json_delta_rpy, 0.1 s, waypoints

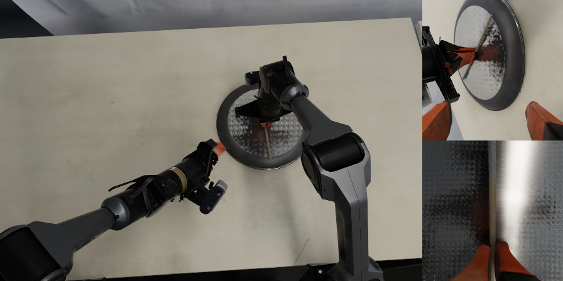R 418 -177 29, -4 -1 -100, 5 -100 1, 3. L 292 -35 121, 53 -59 -61, -40 46 -79, 60. Camera 1 -12 982, 36 -2 -93, -6 -100 0

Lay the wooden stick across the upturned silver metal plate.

{"right": {"position": {"x": 3.4, "y": -3.1, "z": 2.0}, "rotation": {"roll": 0.2, "pitch": -1.8, "yaw": -0.4}, "grip": 0.00}, "left": {"position": {"x": 0.3, "y": -0.2, "z": 0.2}, "rotation": {"roll": 0.8, "pitch": 0.3, "yaw": 0.3}}}
